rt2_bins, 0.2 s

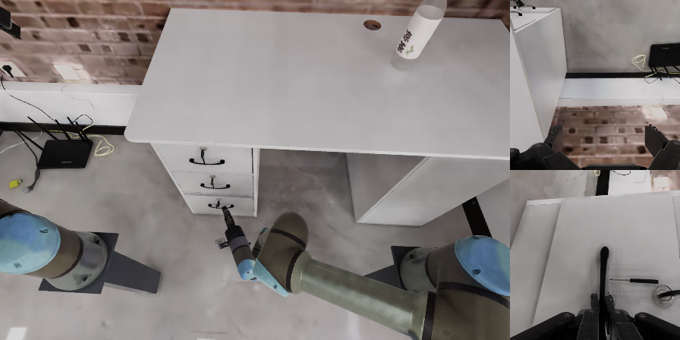R 305 141 -565, 88 42 -22, 20 10 97, 9. L 373 540 228, 48 1 -87, -2 100 1, 88. Camera -112 -15 560, 49 2 -87, 5 -100 0

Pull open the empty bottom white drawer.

0 98 128 128 128 128 128 255 128 128 128 128 128 128 0
